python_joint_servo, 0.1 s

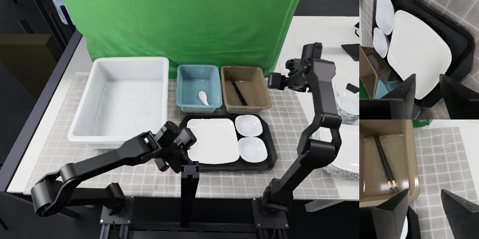R joints -13 101 104 -61 -2 -4, 425 -394 233, 52 -9 -85, -15 -99 1, 38. L joints -56 65 46 -29 3 93, 173 29 144, 34 -59 -73, -36 64 -68, 28. Camera -176 49 863, 57 0 -82, 0 -100 0
right.servo_j([-0.230, 1.755, 1.807, -1.072, -0.031, -0.072])
right.gripper.move(0.038)
left.servo_j([-0.981, 1.131, 0.806, -0.498, 0.046, 1.626])
left.gripper.move(0.028)

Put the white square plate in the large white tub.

left.servo_j([-0.966, 1.208, 0.653, -0.275, 0.054, 1.637])
